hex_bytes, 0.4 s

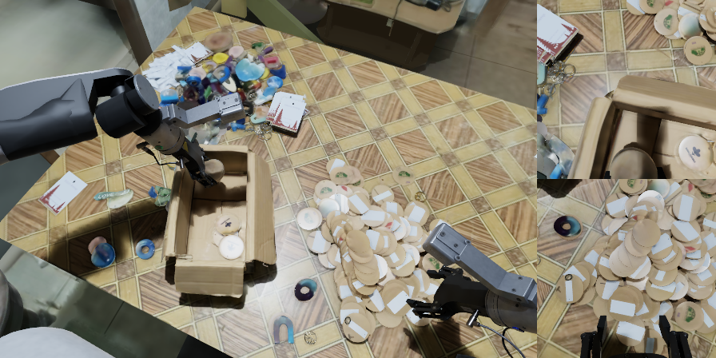R 282 644 130, -32 90 30, 69 0 73, 62. L -133 666 390, 32 94 10, 27 1 -96, 53. Camera 762, 0 88 48, 100 0 0

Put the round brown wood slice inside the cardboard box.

8008008008008008001EC7328B7ABF7707DD975BCE
